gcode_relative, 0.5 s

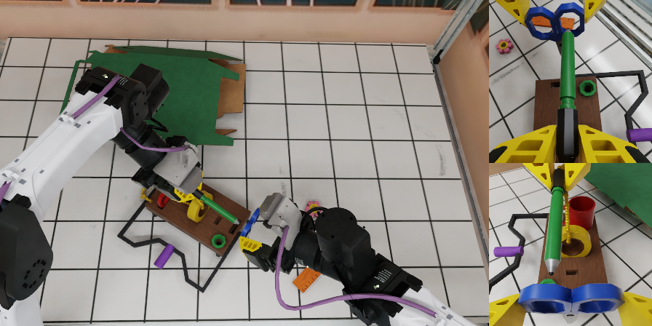R 222 -64 156, 50 75 -43, 84 -55 0, 60. L 283 48 174, -37 -61 -70, -81 58 -8, 14. Camera 1 -4 859, 44 -5 -90, -3 -100 5

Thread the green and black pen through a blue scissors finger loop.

T1 G91 G1 X4.5 Y6.4 Z4.8 A-1.8 B-0.9 C0.2 S48.0
T2 G91 G1 X-0.9 Y-0.2 Z1.1 A-0.1 B-0.5 C0.0 S0.0
